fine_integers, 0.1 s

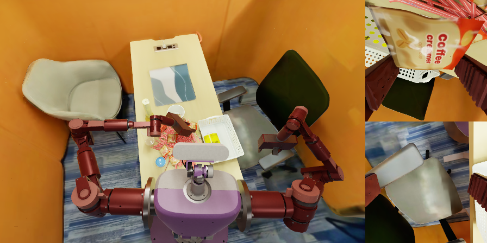R 308 -417 165, -2 -2 -100, 3 100 -3, 92. L 468 7 110, 21 -64 -74, 79 55 -25, 58. Camera -91 45 1225, 47 1 -88, 2 -100 0
30787,-41668,16540,-438,-31256,389,9200,46764,740,10971,10707,23113,-7206,5828

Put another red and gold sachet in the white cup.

30773,-41668,16524,-437,-31256,411,9200,51499,4547,13533,9026,26135,-5843,4680
